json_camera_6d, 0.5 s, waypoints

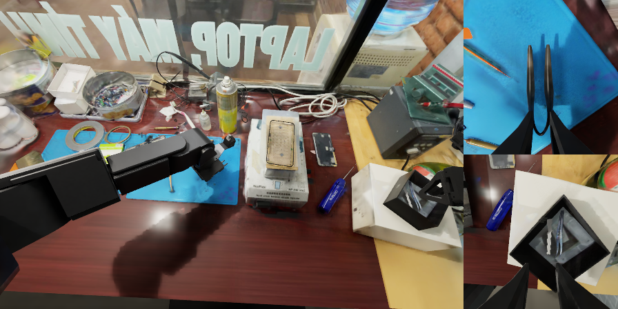R 436 87 448, -9 35 93, 99 10 6, 30. L -71 59 637, 5 48 87, 64 66 -40, 17. Base. Camera 630, 0 -49 -87
{"right": {"position": [0.436, 0.087, 0.448], "rotation": [0.070, -0.931, 0.357, 0.994, 0.097, 0.058], "gripper": 0.030}, "left": {"position": [-0.071, 0.059, 0.637], "rotation": [0.767, -0.580, 0.275, 0.640, 0.657, -0.399], "gripper": 0.017}, "base": [0.000, 0.000, 0.000]}

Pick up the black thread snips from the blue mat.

{"right": {"position": [0.388, 0.057, 0.419], "rotation": [0.027, -0.959, 0.282, 0.929, 0.128, 0.347], "gripper": 0.048}, "left": {"position": [-0.077, 0.025, 0.579], "rotation": [0.692, -0.705, 0.154, 0.652, 0.520, -0.552], "gripper": 0.000}, "base": [0.000, 0.000, -0.002]}
